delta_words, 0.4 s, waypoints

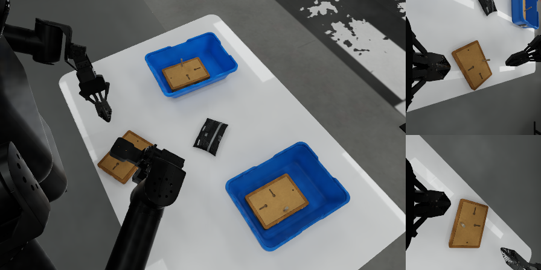R -218 856 337, -49 86 17, 32 0 95, 0. L -342 855 553, 25 79 -56, -91 0 -41, 0. Camera 934, -1 87 50, 100 1 0

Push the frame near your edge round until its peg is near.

R left 14 down 48 away 12 tipaway 0 L right 16 down 47 near 13 tipaway 0 open 1
